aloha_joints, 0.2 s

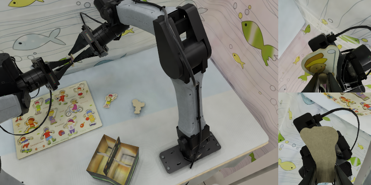R joints 12 113 92 -50 -67 83, 376 6 204, -6 93 -37, -87 -23 -43, 23. L joints -7 97 46 33 61 -110, 377 35 183, 34 -93 -16, 60 9 80, 11. Camera -120 11 709, 48 -22 -85, -41 -91 0
[-0.122, 1.692, 0.796, 0.569, 1.072, -1.915, 0.11, 0.207, 1.965, 1.600, -0.878, -1.166, 1.441, 0.23]

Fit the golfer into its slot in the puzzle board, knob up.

[-0.122, 1.692, 0.797, 0.565, 1.072, -1.915, 0.00, 0.207, 1.965, 1.600, -0.878, -1.166, 1.444, 0.16]
